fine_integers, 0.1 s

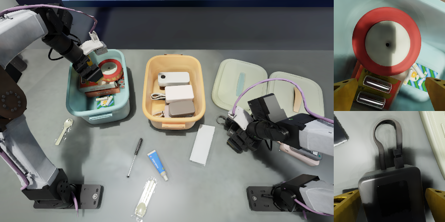R 229 -258 25, 35 9 -93, 69 -70 19, 86. L 435 311 137, 17 -27 -95, -79 -61 3, 94. Camera -8 23 608, 49 1 -87, 1 -100 0
22922,-25760,2476,27920,11865,5634,8594,43471,31087,13665,26458,-12851,4155,9389

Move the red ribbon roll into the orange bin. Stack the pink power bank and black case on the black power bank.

23167,-25258,2754,28010,12096,5972,8647,43956,31003,11843,26554,-12976,4632,9417
